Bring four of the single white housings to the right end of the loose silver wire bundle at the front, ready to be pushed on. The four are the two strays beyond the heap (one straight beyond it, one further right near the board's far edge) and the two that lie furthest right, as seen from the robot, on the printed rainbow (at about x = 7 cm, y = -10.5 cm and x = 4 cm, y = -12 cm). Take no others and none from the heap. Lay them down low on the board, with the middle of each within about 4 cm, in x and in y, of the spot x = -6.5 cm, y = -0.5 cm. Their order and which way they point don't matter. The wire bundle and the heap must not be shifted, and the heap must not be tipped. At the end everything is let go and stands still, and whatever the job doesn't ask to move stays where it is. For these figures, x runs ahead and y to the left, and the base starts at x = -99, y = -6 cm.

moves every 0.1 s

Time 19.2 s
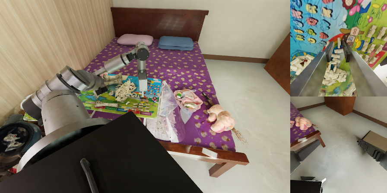C544 R627623207563559550563499422092e552627127 L500641400501600500510500401021e440593382 E552544

L500507500
L500507500
L500504500
L500501500
L499500500500500500479
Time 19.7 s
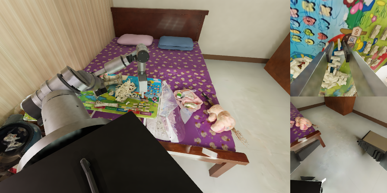C544 R627623207563559550563499422092e552627127 L500643400501600500510500401016e440594381 E552544

L499500500500500500479
L500500500500500500489
L500500500500500500495
L500500500500500500495
L500499500500500500495
L500495500
L500490500
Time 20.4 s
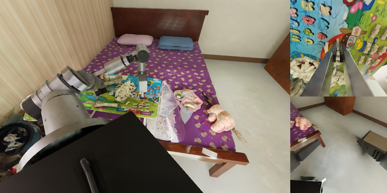C544 R627623207563559550563499422092e552627127 L499643400501600500510500401006e440594381 E552544

L500488500
L500487500
L500487500
L500487500
L500493500
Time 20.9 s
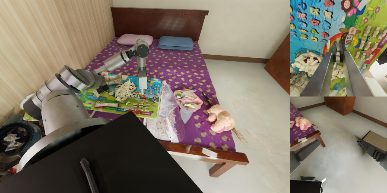C544 R627623207563559550563499422092e552627127 L499636400501600500510500400006e441592383 E552544

L500498500
hold
hold
L498499496e499501499
L492500486499501500495e494507495
L483501475498501499495e488514490
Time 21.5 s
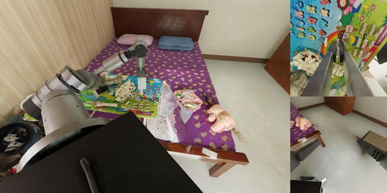C544 R627623207563559550563499422092e552627127 L497636396501600500509499400006e439593381 E552544

L474501467e482519485
L467501464e478520482
L464501466e477518481
L464501470500500501495e478515482
L469501476501500502495e482511485
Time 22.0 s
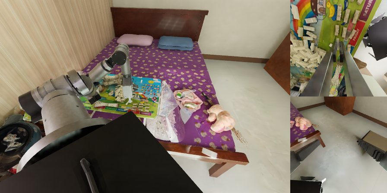C544 R627623207563559550563499422092e552627127 L480636380501600499510499400006e429602373 E552544

L480501486e489506491
L492500495e496502496
L498500499
hold
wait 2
L500505499501500500495
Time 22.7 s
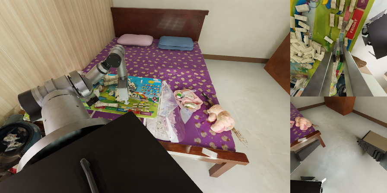C544 R627623207563559550563499422092e552627127 L476636377500600500510500400006e426604371 E552544

L500510499
L500507499
L500507499
L500509500
L500508500
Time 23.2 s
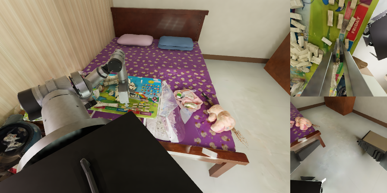C544 R627623207563559550563499422092e552627127 L476641377500600501510501400006e424606368 E552544

L500507500
L500506500
L499504500
hold
L500500499500500501514
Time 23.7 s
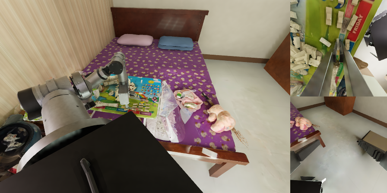C544 R627623207563559550563499422092e552627127 L476643377500600500509500400008e423607367 E552544

L500500499500500501506
L500495500
L500490500
L501488500500500500508
L500488500500500500508
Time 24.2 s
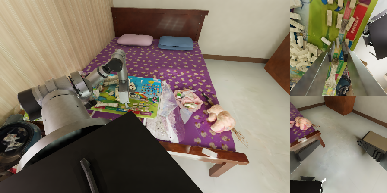C544 R627623207563559550563499422092e552627127 L476640377500600500510500400018e425606369 E552544

L500488500
L500488500
L500493500
L500497500e496494503
Le496495502
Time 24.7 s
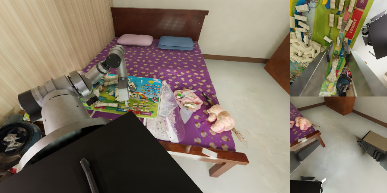C544 R627623207563559550563499422092e552627127 L476636377500600500510500400020e426603371 E552544

hold
hold
hold
L503500503e501499501
L511500512499502499500e507496505
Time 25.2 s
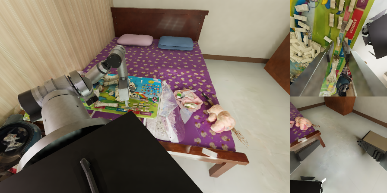C544 R627623207563559550563499422092e552627127 L476636377499600500510500400020e426603372 E552544

L521500522499505499500e513493510
L527500531499506499500e518489514
L530499538499507498500e521487515
L528499542500507499500e522484516
L525498542501506500500e522482515
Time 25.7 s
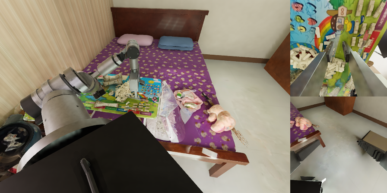C544 R627623207563559550563499422092e552627127 L491637396501600498496498400020e436597379 E552544

L520498538502506501500e519483513
L514498531502505501500e514486510
L507497519e508491506
L503498507e503496502
hold
